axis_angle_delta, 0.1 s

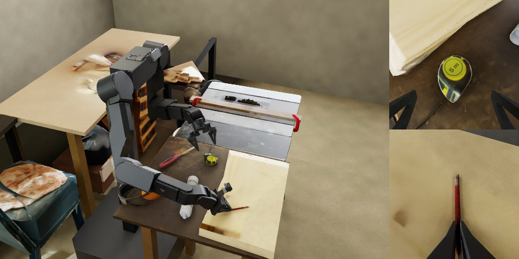R 563 -305 45, 64 42 -64, 54 -84 -1, 6. L 340 45 79, 54 -42 -72, -61 -79 0, 99. Camera 832 -1461 1262, -29 77 -56, 94 35 0

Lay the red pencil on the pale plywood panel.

right position: 0.1 0.4 0.0; rotation: -0.66 0.03 0.75 0.5; gripper: 3.1
left position: 0.6 -0.5 -1.0; rotation: 0.21 -0.39 0.90 0.6
